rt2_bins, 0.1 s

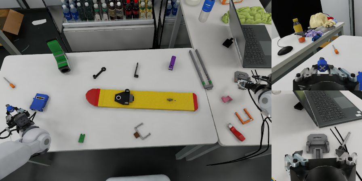R 646 -573 55, 68 -21 -70, -29 -96 0, 90. L 512 628 81, 59 72 -36, 70 -68 -21, 25. Camera 168 37 896, 47 -1 -88, -3 -100 0

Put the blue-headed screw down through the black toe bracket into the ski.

0 128 128 128 128 128 128 0 129 119 132 133 137 119 223
